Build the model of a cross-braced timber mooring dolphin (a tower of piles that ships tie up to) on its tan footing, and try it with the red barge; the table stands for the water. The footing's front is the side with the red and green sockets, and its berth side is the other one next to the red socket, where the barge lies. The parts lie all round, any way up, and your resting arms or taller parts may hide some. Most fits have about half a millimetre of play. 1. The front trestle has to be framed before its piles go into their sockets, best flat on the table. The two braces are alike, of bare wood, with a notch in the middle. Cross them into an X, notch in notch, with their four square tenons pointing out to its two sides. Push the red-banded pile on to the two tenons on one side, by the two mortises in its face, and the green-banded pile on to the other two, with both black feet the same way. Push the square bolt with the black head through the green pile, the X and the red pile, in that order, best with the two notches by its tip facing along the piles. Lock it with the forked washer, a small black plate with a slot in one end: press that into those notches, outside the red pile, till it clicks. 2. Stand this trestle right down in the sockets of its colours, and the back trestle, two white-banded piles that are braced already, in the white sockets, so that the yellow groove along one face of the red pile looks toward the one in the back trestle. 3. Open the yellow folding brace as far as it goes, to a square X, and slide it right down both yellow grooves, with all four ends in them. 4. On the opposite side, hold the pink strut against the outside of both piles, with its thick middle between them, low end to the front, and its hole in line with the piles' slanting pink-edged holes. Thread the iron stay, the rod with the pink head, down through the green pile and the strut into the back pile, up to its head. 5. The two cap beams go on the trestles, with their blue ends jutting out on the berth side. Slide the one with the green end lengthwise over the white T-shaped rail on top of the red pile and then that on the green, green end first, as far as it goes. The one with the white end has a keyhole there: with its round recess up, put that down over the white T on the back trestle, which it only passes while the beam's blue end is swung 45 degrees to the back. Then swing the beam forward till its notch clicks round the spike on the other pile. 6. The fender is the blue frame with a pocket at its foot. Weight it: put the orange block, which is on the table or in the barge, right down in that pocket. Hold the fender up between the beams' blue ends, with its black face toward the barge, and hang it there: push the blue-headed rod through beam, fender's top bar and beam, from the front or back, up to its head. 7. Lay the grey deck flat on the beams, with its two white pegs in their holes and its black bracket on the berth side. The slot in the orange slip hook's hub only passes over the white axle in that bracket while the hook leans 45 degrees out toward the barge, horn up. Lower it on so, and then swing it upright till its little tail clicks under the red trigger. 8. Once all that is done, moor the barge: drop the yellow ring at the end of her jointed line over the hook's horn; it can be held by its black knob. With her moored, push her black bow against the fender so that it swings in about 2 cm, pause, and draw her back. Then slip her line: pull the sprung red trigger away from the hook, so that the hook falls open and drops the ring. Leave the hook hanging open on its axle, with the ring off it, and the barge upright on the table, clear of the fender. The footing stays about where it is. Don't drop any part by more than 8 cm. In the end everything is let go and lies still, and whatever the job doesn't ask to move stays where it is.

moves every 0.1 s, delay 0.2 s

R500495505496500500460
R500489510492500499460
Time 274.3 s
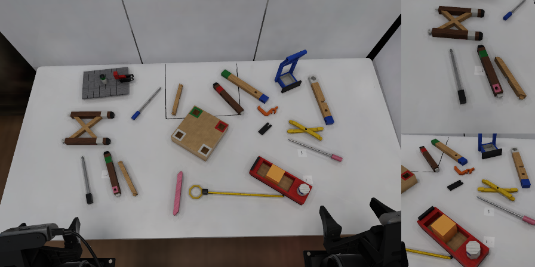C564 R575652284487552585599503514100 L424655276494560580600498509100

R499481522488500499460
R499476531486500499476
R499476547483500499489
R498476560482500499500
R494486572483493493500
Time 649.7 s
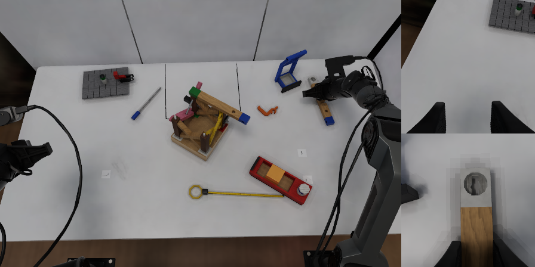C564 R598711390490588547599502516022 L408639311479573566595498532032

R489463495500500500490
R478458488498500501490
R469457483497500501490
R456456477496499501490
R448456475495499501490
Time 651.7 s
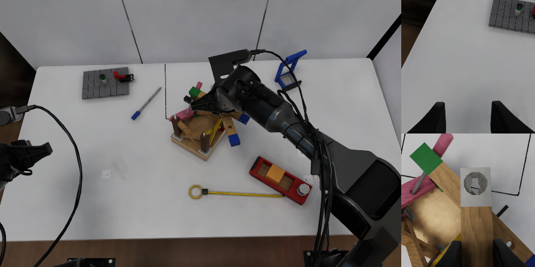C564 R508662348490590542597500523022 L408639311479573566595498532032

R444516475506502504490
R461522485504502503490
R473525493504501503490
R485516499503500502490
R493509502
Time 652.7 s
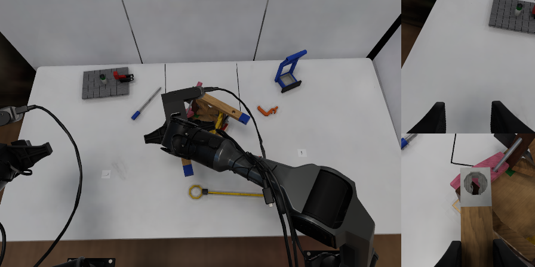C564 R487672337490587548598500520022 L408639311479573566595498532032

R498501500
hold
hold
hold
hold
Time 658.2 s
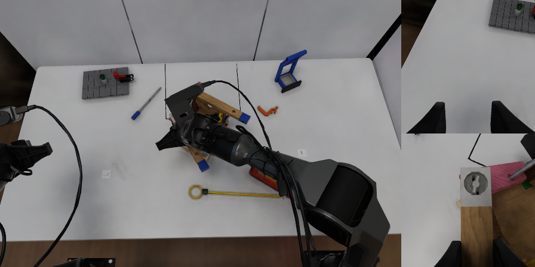C564 R489676339476587543587501549022 L408639311479573566595498532032

R503501502499491501490
R503501502499491500490
R503501502499492500490
R503501502499492501490
R503501501499492501490
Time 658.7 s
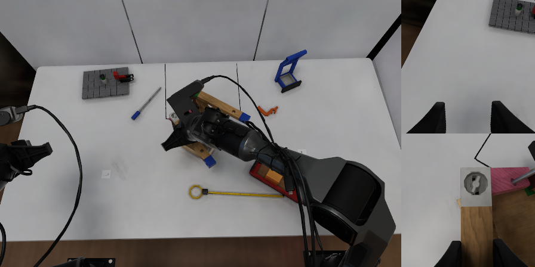C564 R490676340471587540581500559022 L408639311479573566595498532032

R503501501499492501490
R503501502499492500490
R503501502499492500490
R503501502499493500490
R503501502499493501490
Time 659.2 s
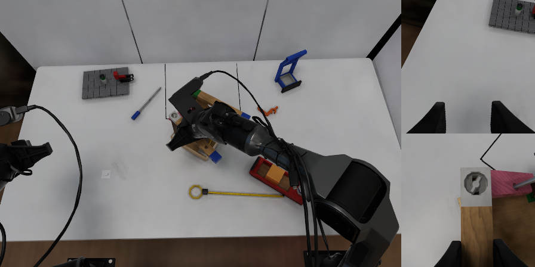C564 R491676341466587536573500568022 L408639311479573566595498532032

R503501502499493501490
R503502502500491500490
R503502502501490499490
R503502503500492500490
R503502502499492501490
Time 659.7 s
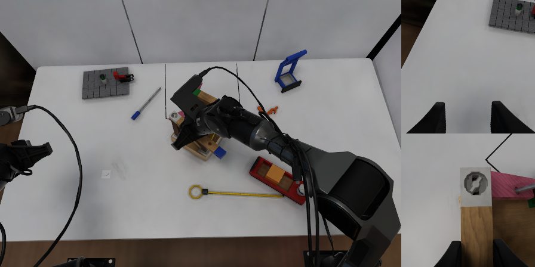C564 R492676341463587532566500575022 L408639311479573566595498532032

R503502502499492501490
R503501503499492501490
R503501503499492500490
R503501504500494500490
R504501505
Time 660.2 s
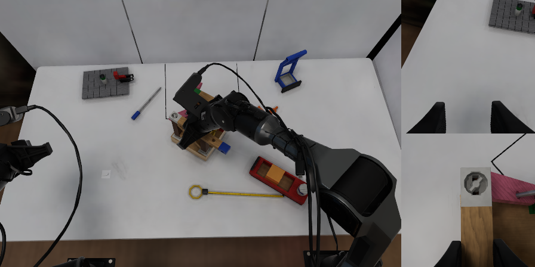C564 R493676342459587528557501582022 L408639311479573566595498532032

R504501506500500500490
R505500507
R506500508
R506500509500502500490
R507500510
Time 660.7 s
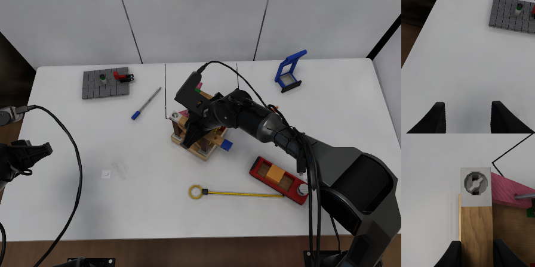C564 R493676343458587527555500583022 L408639311479573566595498532032

R508500511501503500490
R508500511
R508500511
R508500511
R508500511
R508500510
R507500510
R507500510
R500500500500500500490
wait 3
R501500501500500500520
R501500501500500500520
R500500501500500500516
R495498496
R495498495
R495498495
R495498496
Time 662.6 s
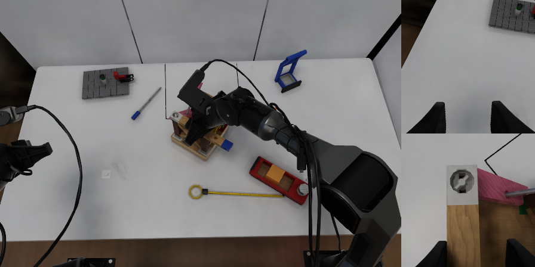C564 R495677344459587528556500583041 L408639311479573566595498532032

R497498497
R497499497
R502489494
R507479491
R516468485500499498500
R523462480500498497500
R528468465502491490500
R531476450503484483500
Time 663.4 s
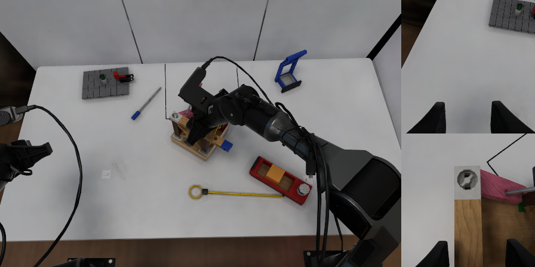C564 R497668341459587528555499584041 L408639311479573566595498532032

R530496437503475476500
R528510431504469471500
R527522435504467469500
R528528441505467469500
R530531451506467468500
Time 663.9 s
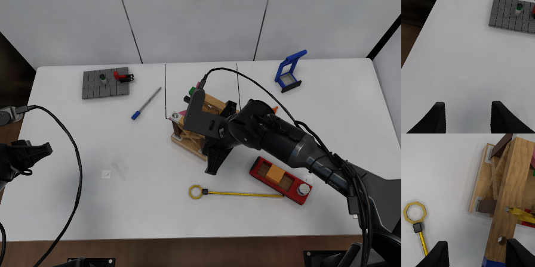C564 R507664318476594523520482596041 L408639311479573566595498532032

R532532458506468468500
R535532467507468467500
R538532473508469467500
R541531483509470466500
R544530490510471466500
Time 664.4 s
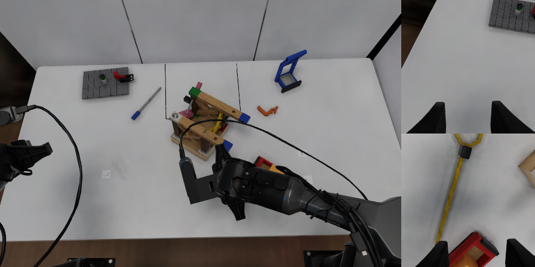C564 R518677300505596529465475590041 L408639311479573566595498532032

R548529500511473464500
R550528506512475464500
R551524514511480466500
R551521519511484469500
R542520521508490478500
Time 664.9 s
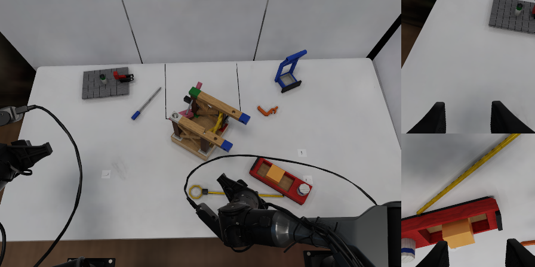C564 R534690299530581549425489565041 L408639311479573566595498532032

R533520522505495487500
R520514515503499494500
R512508508501500497500
R508503503
R508501501
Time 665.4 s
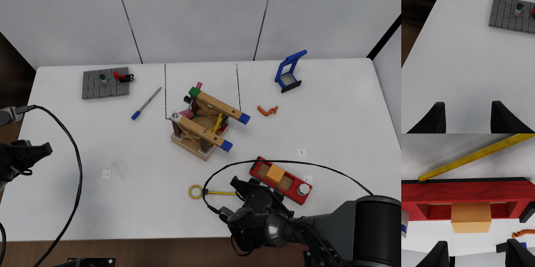C564 R544696305538572558417498556041 L408639311479573566595498532032

R508501501501501497500
R508501501501501497500
R508501501
R506500500
R504499500
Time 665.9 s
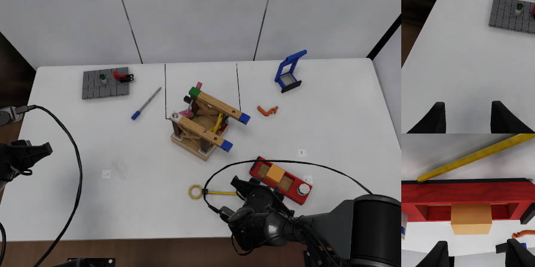C564 R545697305539571558417499556041 L408639311479573566595498532032

R502499500
hold
hold
hold
hold
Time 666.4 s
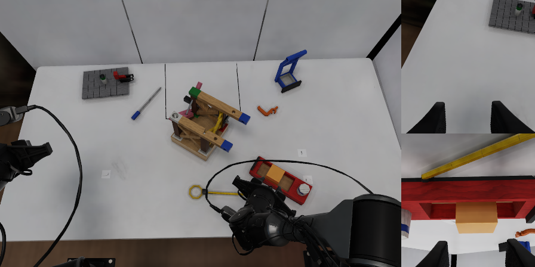C564 R546697306540571558418499557041 L408639311479573566595498532032

R504507507500500500530
R508514513500500500530
R507513512500499500516
R504514511
R503514510
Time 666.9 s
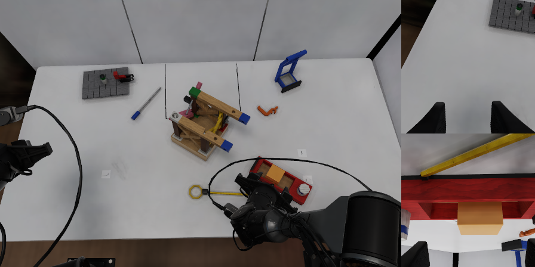C564 R549699309542569559418501558070 L408639311479573566595498532032

R503514510
R503512508
R501508505
R500508504
R500508504
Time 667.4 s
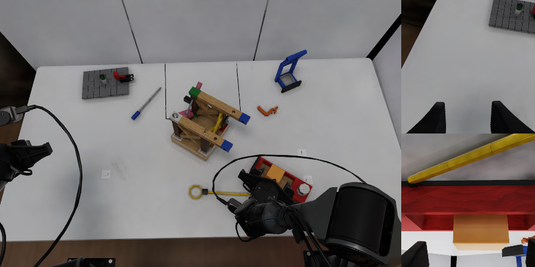C564 R551703312541569559418500557070 L408639311479573566595498532032

R501508504
R501508504
R501509504
R500507503
R499505501
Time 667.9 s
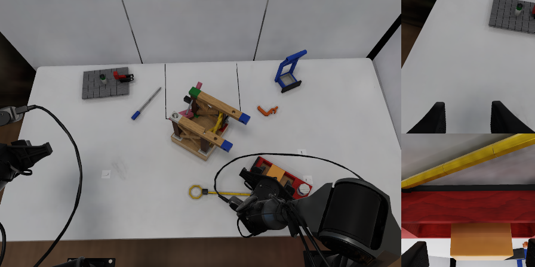C564 R552706314541569559418500557070 L408639311479573566595498532032

R498503500
R498502499
R499502499
R499502499
R499502499
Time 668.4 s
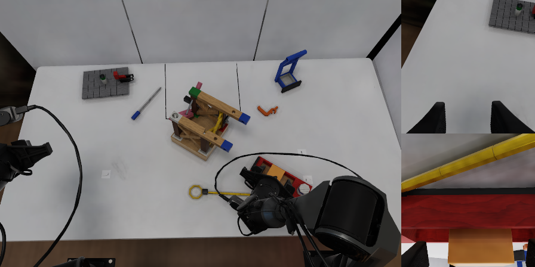C564 R552707315541569559418500557070 L408639311479573566595498532032

hold
hold
hold
R500500500500500501460
R499500500500500501460
